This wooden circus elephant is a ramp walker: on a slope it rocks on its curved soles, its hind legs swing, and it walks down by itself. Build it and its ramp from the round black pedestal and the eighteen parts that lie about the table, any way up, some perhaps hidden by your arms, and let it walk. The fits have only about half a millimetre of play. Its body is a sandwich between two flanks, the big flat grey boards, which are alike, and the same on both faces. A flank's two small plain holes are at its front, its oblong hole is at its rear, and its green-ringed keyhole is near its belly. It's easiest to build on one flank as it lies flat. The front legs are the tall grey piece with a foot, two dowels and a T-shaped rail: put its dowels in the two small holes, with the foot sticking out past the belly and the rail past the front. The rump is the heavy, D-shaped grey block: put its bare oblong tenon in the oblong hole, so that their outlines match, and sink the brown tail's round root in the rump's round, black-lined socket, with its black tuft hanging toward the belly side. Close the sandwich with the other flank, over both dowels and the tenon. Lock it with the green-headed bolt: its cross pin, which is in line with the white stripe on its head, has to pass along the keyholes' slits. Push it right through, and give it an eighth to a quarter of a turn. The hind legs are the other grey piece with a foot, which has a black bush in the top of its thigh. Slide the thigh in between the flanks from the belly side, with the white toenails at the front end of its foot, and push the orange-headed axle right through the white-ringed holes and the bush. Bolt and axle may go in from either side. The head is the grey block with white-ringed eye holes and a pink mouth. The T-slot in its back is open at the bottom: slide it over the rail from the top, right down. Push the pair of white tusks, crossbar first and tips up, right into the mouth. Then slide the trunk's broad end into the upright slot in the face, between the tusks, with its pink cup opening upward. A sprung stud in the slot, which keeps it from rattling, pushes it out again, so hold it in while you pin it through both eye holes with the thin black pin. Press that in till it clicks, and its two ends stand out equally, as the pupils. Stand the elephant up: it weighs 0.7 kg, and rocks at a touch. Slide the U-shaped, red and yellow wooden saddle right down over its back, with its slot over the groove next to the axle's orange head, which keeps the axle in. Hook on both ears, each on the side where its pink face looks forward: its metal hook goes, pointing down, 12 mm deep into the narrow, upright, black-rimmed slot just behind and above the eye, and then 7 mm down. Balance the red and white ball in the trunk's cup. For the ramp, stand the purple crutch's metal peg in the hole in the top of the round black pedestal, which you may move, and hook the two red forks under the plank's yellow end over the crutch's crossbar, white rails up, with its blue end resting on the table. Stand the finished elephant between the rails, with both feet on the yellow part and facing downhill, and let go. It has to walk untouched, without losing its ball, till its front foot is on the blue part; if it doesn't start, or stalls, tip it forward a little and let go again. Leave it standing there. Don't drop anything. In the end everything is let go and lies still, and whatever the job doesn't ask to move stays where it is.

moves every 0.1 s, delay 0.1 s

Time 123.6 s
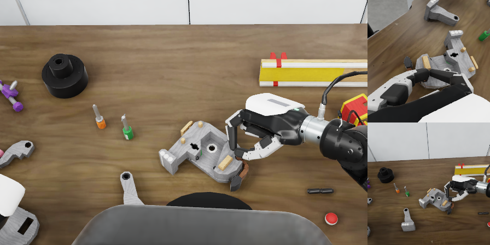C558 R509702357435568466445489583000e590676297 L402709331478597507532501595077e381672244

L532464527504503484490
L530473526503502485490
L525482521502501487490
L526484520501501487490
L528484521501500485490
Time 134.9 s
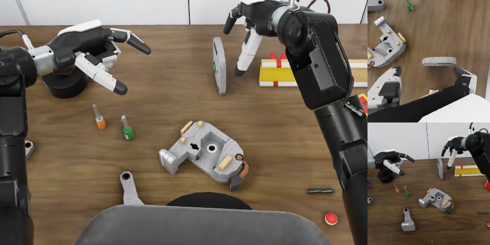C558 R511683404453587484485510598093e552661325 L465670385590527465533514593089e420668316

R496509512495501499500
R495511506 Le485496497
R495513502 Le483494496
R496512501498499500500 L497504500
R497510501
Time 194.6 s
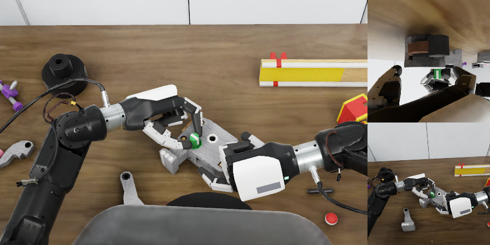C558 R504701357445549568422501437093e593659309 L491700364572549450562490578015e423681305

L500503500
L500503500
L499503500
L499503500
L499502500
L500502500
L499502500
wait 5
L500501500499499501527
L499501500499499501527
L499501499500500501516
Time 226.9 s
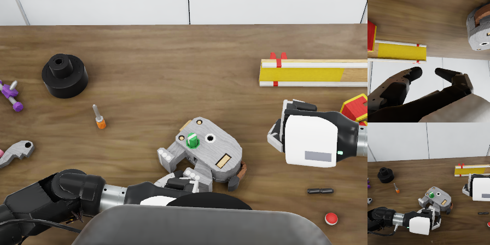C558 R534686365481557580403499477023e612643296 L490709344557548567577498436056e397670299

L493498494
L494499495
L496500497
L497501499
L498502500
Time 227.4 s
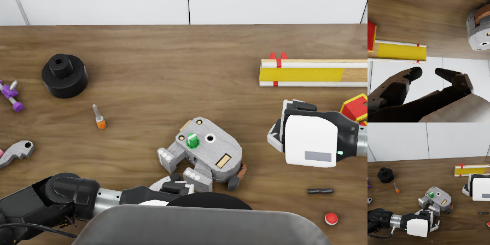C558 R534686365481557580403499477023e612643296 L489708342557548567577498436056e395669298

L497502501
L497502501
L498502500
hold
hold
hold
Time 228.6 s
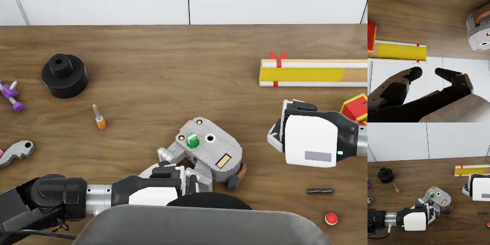C558 R534686365481557580403499477023e612643296 L482697349539545580590501456041e389666294

L482481513503481498500
L482485513503481498500
L483487513502481498500
L483490514502481499500
L484491514502481498500
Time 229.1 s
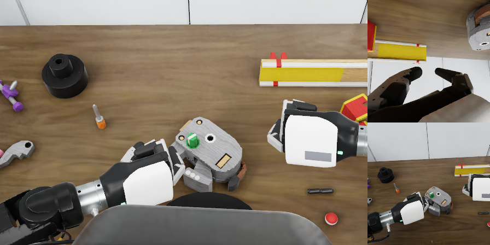C558 R534686365481557580403499477023e612643296 L472690357509542591599501490041e387667288

L486494513501481498500
L486496514501481498500
L487499514501481498500
L487501515500481498500
L488504514500481497500
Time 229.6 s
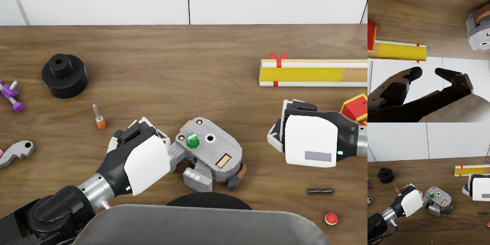C558 R534686365481557580403499477023e612643296 L463690365479541589597499524041e391674286

L487504515500481497500
L487508515499480497500e521515507
L486510516499480498500e523514509
L488512516499481498500
L489513516498481497500
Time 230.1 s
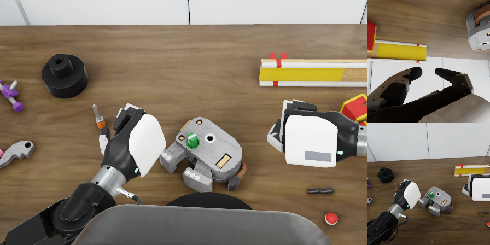C558 R534686365481557580403499477023e612643296 L455695372452544576584498555041e401681288

L488517517498481497500
L489518516499482498500
L493514512499487498500
L496512509499493498500
L495509509501496499500
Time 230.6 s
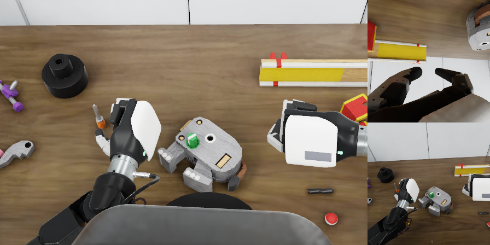C558 R534686365481557580403499477023e612643296 L449703377436548560568499574041e411687289

L494508508501497499500
L496507506501498499500
L497505505501498499500
L498505505
L498504505501498499500
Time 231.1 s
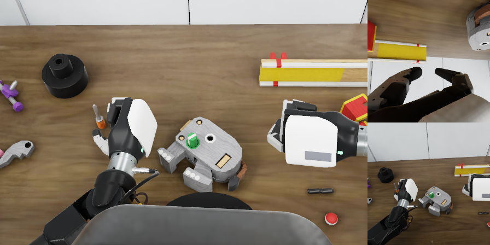C558 R534686365481557580403499477023e612643296 L446707380434549557564499576041e413688290

L498504505
L498503505501499500500
L500501504
L501498502
L503497502
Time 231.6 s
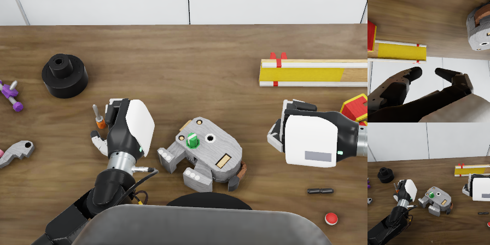C558 R534686365481557580403499477023e612643296 L445710381432549555563500578041e414688290

L502497502
L502496502
L503496502
L502497501
L501498501
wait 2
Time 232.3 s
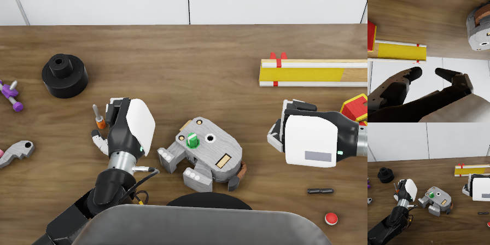C558 R534686365481557580403499477023e612643296 L445709381432548556563498578041e414688290

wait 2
L497502503500498500500
L494504505500497500500
L493505506500497500500
L494505505500497500500
L496504504
L497503504
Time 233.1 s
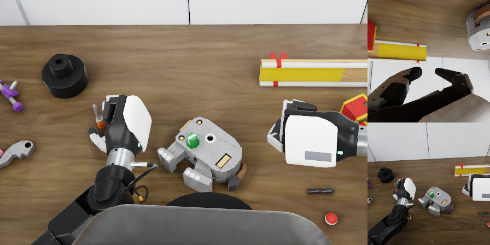C558 R534686365481557580403499477023e612643296 L443710383430548553560498580041e415688291

L496504504500498500500
L495504504
L497503502500498500482
L498502501500499500482
L500501500499500500493
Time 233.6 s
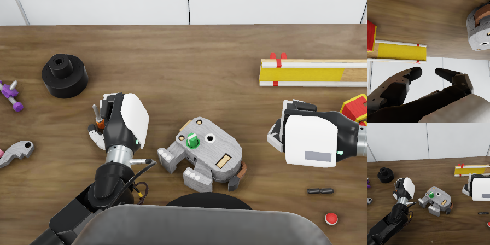C558 R534686365481557580403499477023e612643296 L441711385429548552558497582022e416688291

hold
Le502503497
L499502499e503503497
hold
L500503498500500500490
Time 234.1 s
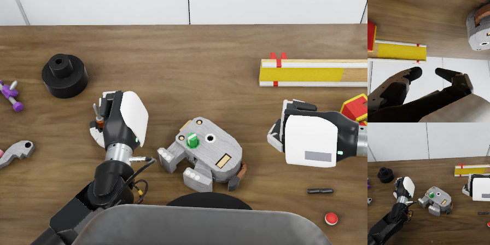C558 R534686365481557580403499477023e612643296 L441711386429548552558497582022e417689291

L501502499500500500490
hold
hold
hold
hold
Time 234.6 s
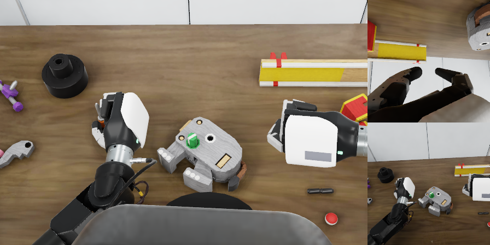C558 R534686365481557580403499477023e612643296 L441711385429548552558497582015e417689291

L499500500500500500489
L500500500500500500489
L500500500500500500491
L499500500500500500491
L500500500500500500491
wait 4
R510490514 L500485500
R519480527 L501470499499500499491
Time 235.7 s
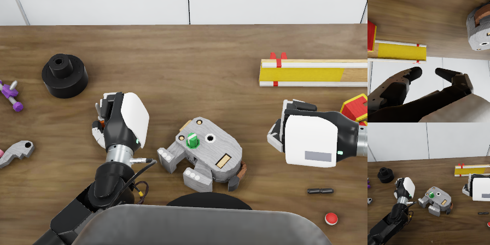C558 R534685365480557580403499476024e612643296 L442711385429548552558497581014e417689291

R524475534 L511463498496501495491
R523475533 L519461498495502492491
R519479527 L523463498495503492491
R519479528 L526469497494504491491
R520478529 L529474495492504490491e504484525
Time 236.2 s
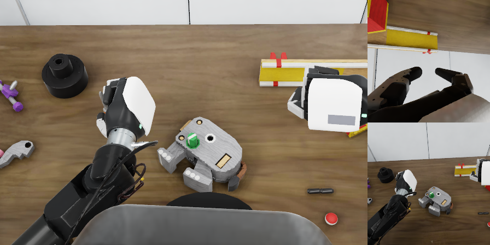C558 R545676378480557580403499476024e611637300 L449698382437562546560502580014e417685297

R517480527 L527478496493503491491e502483525
R509487516 L529478497493503491491
R502494506 L532480495490503489491
R499498501e499491503 L525484497493503491491
Re499490503 L528484497493504491491e504481522
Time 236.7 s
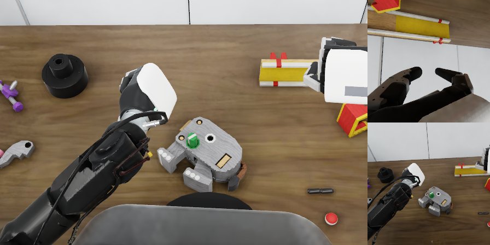C558 R550671385481556580403498478024e610634303 L462692378449578538565505576014e420679306

L531487493490503489491e504478524
L522487497494502493491
L524488498493502492491
L531492493489503489491
L525493495492502491491e504484515
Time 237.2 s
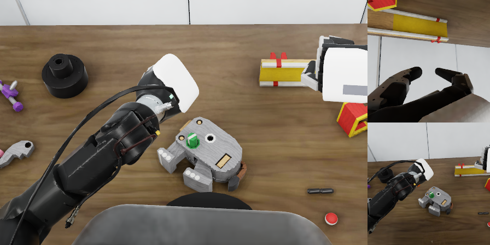C558 R549670385480556580403498477024e609632304 L476688373466591525571507570014e424673314

L526492496492502491491e502482516
L529495494489504490491
L522495497493503492491
L525496497493502491491
Re500494501 L532499493489503488491e505486512
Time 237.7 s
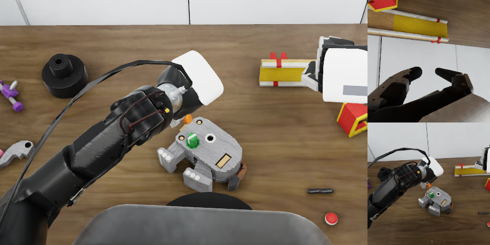C558 R549670385480556580403499477024e609631304 L488687370480597512575507566014e428668319

Re500493501 L526499495491502491491e500482512
L523500497492502493491
L526503496489502490491
L523503495492502492491
L526503495492503491491e508494505
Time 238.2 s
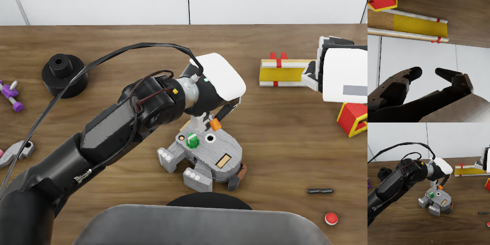C558 R549670385480556580403499477024e609630304 L501689366497600495579506561014e432665321

L532505492489504489491e509494506
L522505496492502493491
L523508496491501493491
L530510492488503489491
L526508493491503491491
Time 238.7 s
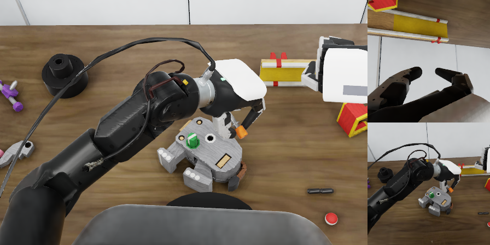C558 R549670385480556580403499477024e609630304 L514692362512597477583503556014e437666322

L525511494491503491491e513503500
L529514492489503489491e517504499
L523515494490502493491
L525518493490503493491
L525520493491503492491
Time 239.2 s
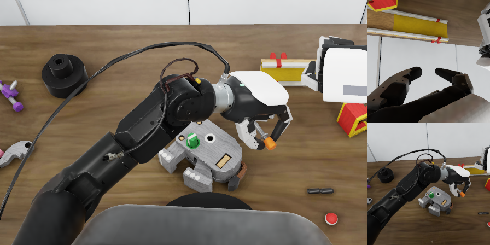C558 R549670385480556580403499477024e609630304 L525697359523590464586499552014e444668321

L523520494491502492491
L516514495493501494491
L509513497496500497491
L505513499498500498491
L504513499e501497503
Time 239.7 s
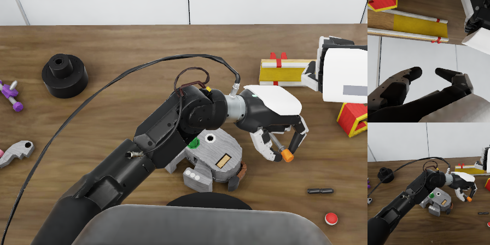C558 R549670385480556580403499477024e609630304 L533705357530583454587496549014e450670319

L502513499498500499491e499495504
L500512499
L499509501
L500507501
L501507500499501500491
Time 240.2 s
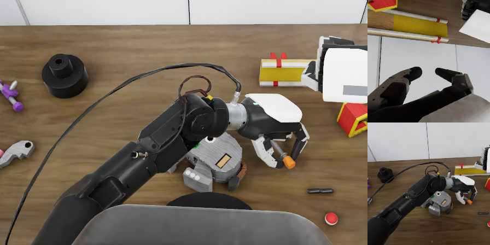C558 R549670385480556580403499477024e609630304 L534710356531582452587496550014e451670319

L501507499
L502504500e499495504
Le498495504
hold
L498499502
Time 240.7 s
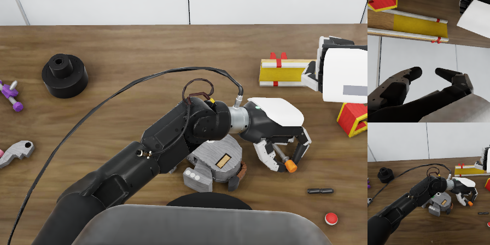C558 R549670385480556580403499477024e609630304 L535712355530582451588496548014e452669320

L498499502
L499500501
hold
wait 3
L500502501501499498491
L499506501502499496491
